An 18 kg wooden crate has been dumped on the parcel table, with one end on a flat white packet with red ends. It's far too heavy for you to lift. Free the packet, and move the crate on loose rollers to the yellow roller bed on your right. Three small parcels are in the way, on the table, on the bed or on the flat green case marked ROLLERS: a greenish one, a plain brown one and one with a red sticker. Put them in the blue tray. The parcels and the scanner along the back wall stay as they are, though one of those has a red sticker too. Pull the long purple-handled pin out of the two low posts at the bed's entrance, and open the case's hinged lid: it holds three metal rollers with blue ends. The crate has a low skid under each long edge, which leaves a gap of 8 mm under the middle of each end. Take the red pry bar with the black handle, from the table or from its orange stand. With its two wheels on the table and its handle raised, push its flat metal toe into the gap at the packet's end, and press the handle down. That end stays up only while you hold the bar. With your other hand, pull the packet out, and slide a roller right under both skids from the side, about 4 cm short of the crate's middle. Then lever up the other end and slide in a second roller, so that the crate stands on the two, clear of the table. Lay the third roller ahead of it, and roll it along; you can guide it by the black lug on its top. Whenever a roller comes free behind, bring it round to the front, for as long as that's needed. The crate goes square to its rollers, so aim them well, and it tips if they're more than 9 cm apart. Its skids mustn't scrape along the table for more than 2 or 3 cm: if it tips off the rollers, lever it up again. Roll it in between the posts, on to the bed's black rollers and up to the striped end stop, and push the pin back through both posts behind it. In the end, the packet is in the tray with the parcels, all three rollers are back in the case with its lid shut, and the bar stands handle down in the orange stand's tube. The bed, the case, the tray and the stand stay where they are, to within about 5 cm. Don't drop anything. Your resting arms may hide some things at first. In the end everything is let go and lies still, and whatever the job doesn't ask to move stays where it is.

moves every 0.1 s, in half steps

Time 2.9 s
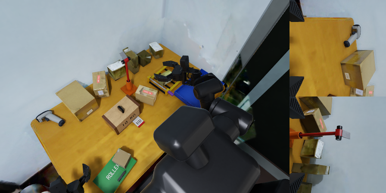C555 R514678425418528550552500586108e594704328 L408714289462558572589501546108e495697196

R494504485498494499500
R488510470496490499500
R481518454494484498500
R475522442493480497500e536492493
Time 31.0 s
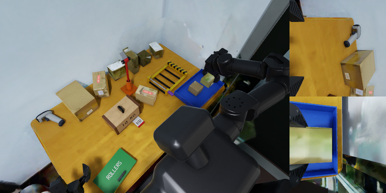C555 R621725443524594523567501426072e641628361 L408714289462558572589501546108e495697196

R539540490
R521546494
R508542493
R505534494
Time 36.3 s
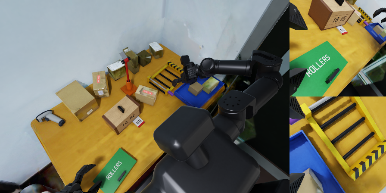C555 R563725428494594532598500519108e633629369 L440721286546561565529558424083e462686192

R425488491502468501500 L528504497494530523500e461466491
R427486495503470503500 L529506495491530524500
R425486494503470503500 L530506498491530524500
R424486493503470503500 L528502497494530523500
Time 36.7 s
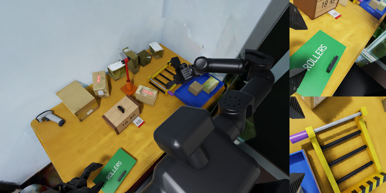C555 R549724424487594530591500541108e628633375 L446722285547572550502556417083e455680191

R424486493503470503500 L528504497494530523500
R424486493502468501500 L528506497491530524500e460464501
R425486494502468501500 L527504499491530524500e456458500
R424484495502470504500 L529504495488528524500
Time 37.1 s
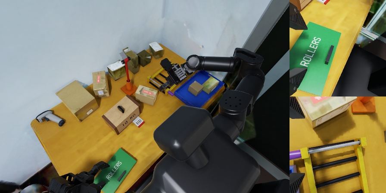C555 R534724421480595526579500561108e620636380 L451723284542583536475548416083e448675192

R424484493502470504500 L534506496487524526500
R424484493503470503500 L534506496484522526500
R424484493503470503500 L537504496483520525500e457460515
R424484493502470501500 L538504497480518525500e452456521
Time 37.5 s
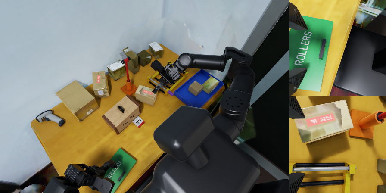C555 R520723418475595521563500577108e610639385 L457725283529594519456531416083e442670195

R430484495500472503500 L538506494480516525500
R452486500502484504500e468516511 L528502497489512514500
R462486503503488503500e474516507 L526500500491510511500e478494524
R463494496502484501500 L518502499489506514500e477494528
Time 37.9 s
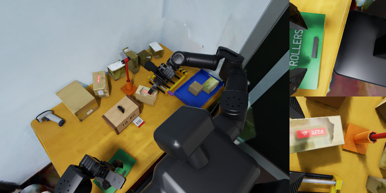C555 R511722417472594517552500586108e603641388 L462726282518598507447516417083e437669200

R461492494500484503500 L520502498489508514500
R467488499500488503500 L518502499491508511500
R476486504502494501500 L514500501496504505500e486494517
R479488504503496503500 L509500502496502505500e480480515
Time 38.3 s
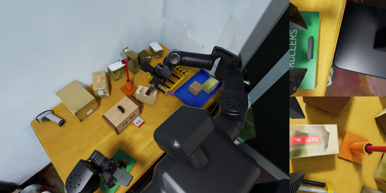C555 R506722416470594514545500589108e598642389 L465727282512599501443507418083e435671205

R480490502503494503500 L504500498495504506500
R482490501502494501500 L510500500496504505500
R480490502502494501500 L510500500496502505500
R482490503500494503500 L510500500496504505500e485488516
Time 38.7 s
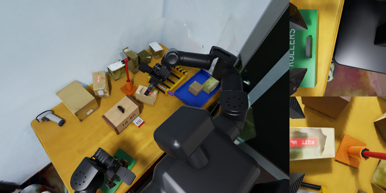C555 R503722415470594513541500591108e596642389 L467727281508600497442502419083e434671208

R483490502500494503500 L507500501498504506500e481480518
R486490504 L501500498498502506500
R489490504
R495490506 Le495492503
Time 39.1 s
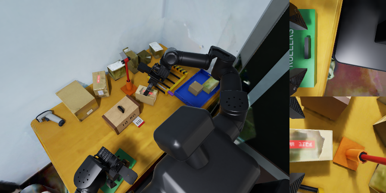C555 R502722415469594512539501592108e594642390 L467727281506600495441500420083e432669210

R496490505 Le493492502
R495490506
R495492506
R496492505
R496492505
R496492505
R496492505
R496492505
R496492505
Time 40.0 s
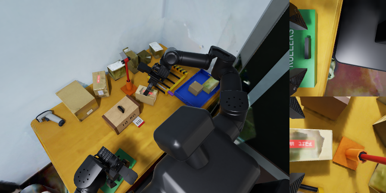C555 R502721415469594512539501592108e594642390 L467727281506600496441500420083e432669210

R496492502
R497494503
R499496502
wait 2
R497514500 L500516500
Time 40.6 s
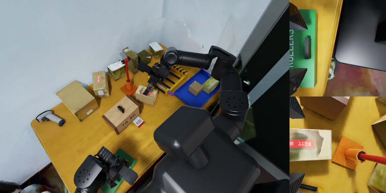C555 R501721415468594513539500592108e594642390 L467727281506600496440500420083e432669210

R497532497 L499532502
R501528493 L501526498
R503530493 L501522498e492488504
R501532496 L500526500e489484504
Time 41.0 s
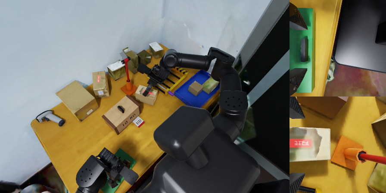C555 R500725416467594514539500592108e594644389 L468733282506600496440501420083e431668210

R503534493 L494524498
R505530494 L497520497
R504524495 L497516500
R505522494 L498514499
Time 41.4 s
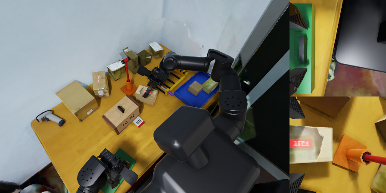C555 R500729415468594513539500592108e594645389 L467736282506600496441500420083e431668211

R504520495 L500514500e495492503
R504522495 L500516500e492490504
R504522495 L496514499
R505518494 L496510499
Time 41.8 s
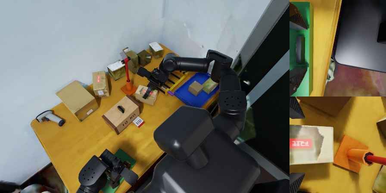C555 R500731415468594513539500592108e594646389 L468738281506600496440500420083e430667211

R504512495500500497460 L497506500500500500467
R504510495500500497460 L497504500500500500467
R504508495498500499460 L498502499500500500474
R505508497498500499460 L498502499500500500491
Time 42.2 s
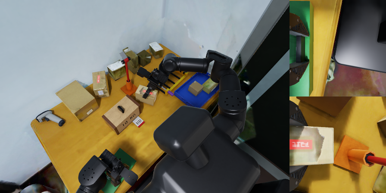C555 R500732415468594513539500592078e594646389 L468739281506600496440500420056e430667211

R505508497498500499460 L499502502500500500494
R505508497498500499460 L499502502500500500494
R505508497500500497460 L498502499500500500494
R505508497 L498502499500500500504
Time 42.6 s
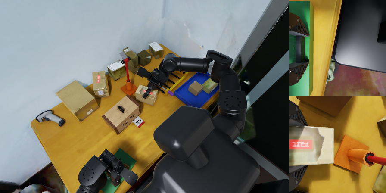C555 R500732415468594514539500592078e594646389 L468739281506600496440500420056e430667211

R505508497
R505508497
R505508497
R504508498
R504508498
R504508498
R504508498
R504508498
R504508498
R504508498
R504508498
R504492498 L496488502
R504478498 L495476503
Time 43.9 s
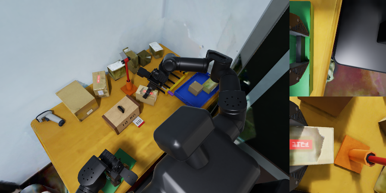C555 R501731415469594513539500592078e594646389 L467738281507600495440500420056e430666211

R504448501 L488460508
R504422508502504504490 L484448513
R521428522503518505490 L479446516
R543450529502528504490 L475448521
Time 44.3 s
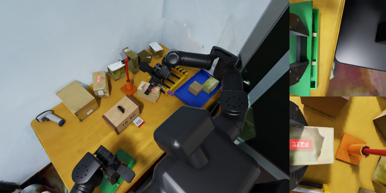C555 R506720416471594515547500588077e598642389 L465729283507600495441500420056e428664212

R556464530502530501490 L470452525e481472518
R554464528502530501490 L467454528e481470521
R554464525500530503490 L462458531
R556464527500530503490 L461464533
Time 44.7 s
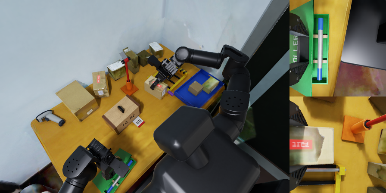C555 R518714421475594521565500576077e608638386 L459720287507600495440500420056e425659216

R557468528502530501490 L458468533
R556472530502532501490 L457470535e486478524
R557476528502532501490 L453476536e484476526
R560480528502532501490 L451480538
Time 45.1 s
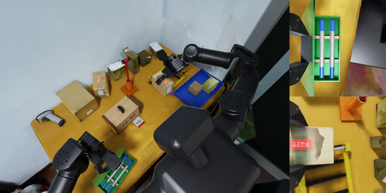C555 R530710426481594527581500559077e616635382 L451715293507600495440500420056e423657221

R563486527502532501490 L453486536
R563490527502534501490 L454490535
R564496526502534501490 L453498536e489480530
R565500524500532500490 L453502536e488476531
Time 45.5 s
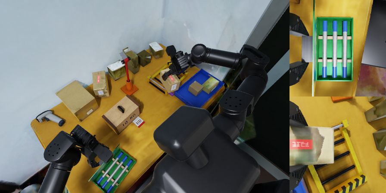C555 R543708432487594532593500538076e624633378 L442714300507600496440501420056e421656227

R568502524500532500490 L458506530
R567500525500534500490 L464508525
R570502525500534500490 L470510522
R567502525500534500490 L472512519e494482521
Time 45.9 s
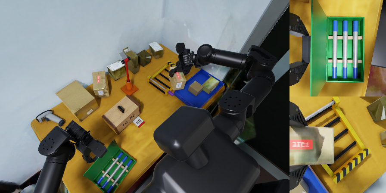C555 R557708438495594534599500514076e629630374 L435716305507600496440501420056e420655232

R570500525498534499490 L479510514e492476517
R567500525500534500490 L484508510
R568500527500534500490 L491504505
R568502524500534500490e512480489 L496502502
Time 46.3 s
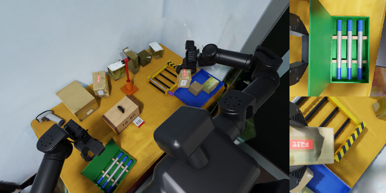C555 R570709442503594534599500489076e632628371 L433718307507600496440501420056e420652234

R568500527500534500490e509480489 Le495478503
R567498528501534498490 Le495474503
R569498530503534500490
R566500530502534501490
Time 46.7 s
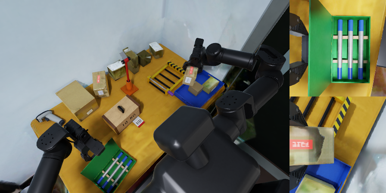C555 R584709448511594532594500465076e633626369 L433718307506600496440500420056e419649234

R568506527500534500490
R567508525500534500490
R568508524500534500490 Le496480502
R568508527500534500490 Le496478502
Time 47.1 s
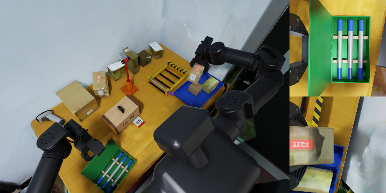C555 R598710453519594528582501443076e633626369 L433718307506600496440500420056e419647234

R564512526500534500490
R562512525500532500490
R549526519498524499490
R536538513501518498490
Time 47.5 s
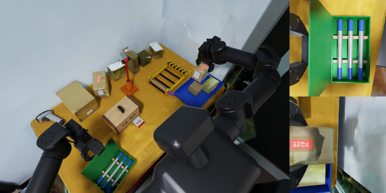C555 R609714458524594524569501428076e631628371 L433718307506600496440500420056e418646234

R515552504500508500490 Le499484502
R507552501 Le497482503
R504542498
R503532500
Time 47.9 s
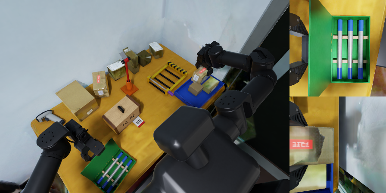C555 R610723458525594523568500427076e630631373 L433718307506600496440500420056e418644234

R503528500
R501524498
R503518500
R502514501
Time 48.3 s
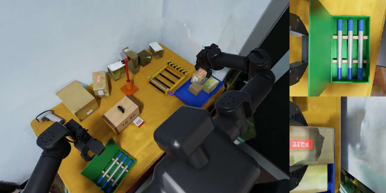C555 R610728458525594523568500427077e629632374 L433718307506600496440500420056e418644235

R502508501 Le497484503
R502510501 Le497482503
R502512501
R500514500
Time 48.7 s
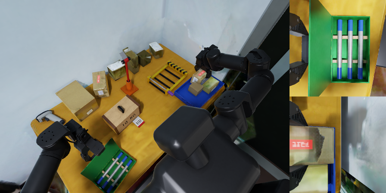C555 R610730458525594523568500427077e628633374 L433718307506600496440500420056e418642235

R502510501
R502506501
hold
hold
hold
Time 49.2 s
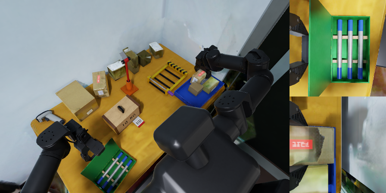C555 R610731458525594523568500426077e628633374 L433718307506600496440500420056e418642235

R501502498500502500517 L499500502499500502525
R501502498500502500517 L499500502499500502525
R501500498500500500515 L500500503502500501520
R500500500500500500508 L499500502502500501508
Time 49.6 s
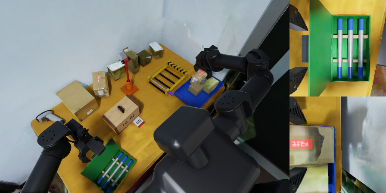C555 R610731458525594523567501426092e628633374 L432718307505600495440499420079e418642235

hold
hold
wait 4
R498484499 L497484503
R498468499 L493468505
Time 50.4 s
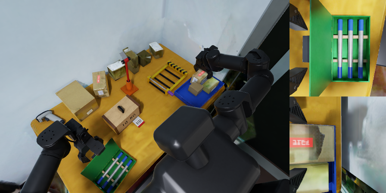C555 R611730457526594522567499426093e628633374 L432716307505600495440499420080e418641235

R496438505 L489446514503500497500
R494416508503498503500 L485432522502498494500
R472436493507484501460 L506452541508490483475
R453464475508470499460 L529480554513486474475
